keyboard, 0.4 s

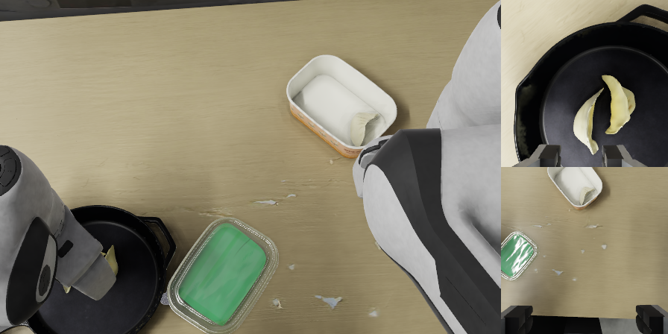R 202 647 266, 1 100 -2, 99 -1 13, 78. L -262 887 266, 0 100 0, 80 0 -60, 30. Camera 962, 0 91 41, 100 0 0

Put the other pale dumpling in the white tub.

L> d1 f27 w1 x4
